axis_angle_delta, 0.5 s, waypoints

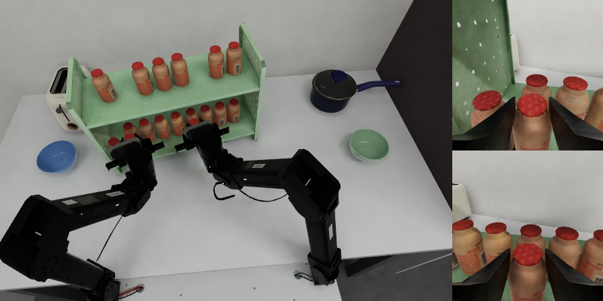R 443 33 151, 94 32 -14, 32 -95 0, 38. L 400 232 156, 92 36 -12, 37 -93 -1, 35. Camera -118 -33 843, 54 -3 -84, -9 -100 -2

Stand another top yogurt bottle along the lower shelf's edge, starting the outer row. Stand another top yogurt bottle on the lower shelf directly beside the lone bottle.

right rotation: -0.86 -0.24 0.46 0.5; gripper: 2.5
left position: 0.0 -0.1 -0.2; rotation: 0.32 0.52 -0.79 1.0; gripper: 2.5
